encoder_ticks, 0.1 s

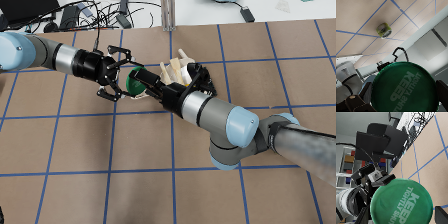R joints 107 -73 125 -212 -56 69, 504 81 311, 58 77 -28, -3 -33 -94, 88. L joints -81 -106 -96 -117 28 1, 510 82 306, -22 -94 -27, 75 -34 57, 84. Camera 178 -17 824, 41 4 -91, -2 -100 -5
3269,1215,3466,-364,1414,2828,88,1132,843,960,719,2363,2054,84

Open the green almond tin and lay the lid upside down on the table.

3261,1201,3480,-361,1421,2824,88,1138,842,965,709,2369,2062,44
